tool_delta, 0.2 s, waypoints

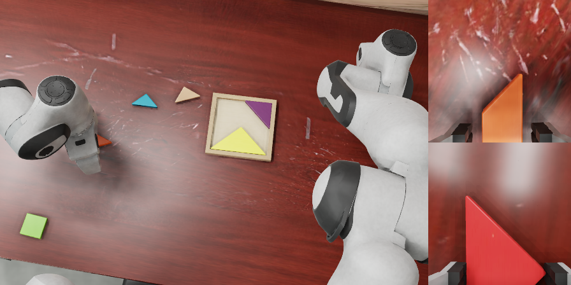R 365 1210 540, 0 100 0, 3 0 100, 67. L -301 1210 433, 0 100 0, 29 0 -96, 50. Camera 1226, 0 94 33, 100 0 0

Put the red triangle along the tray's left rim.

R518495467501500514494 L500500500500499499501
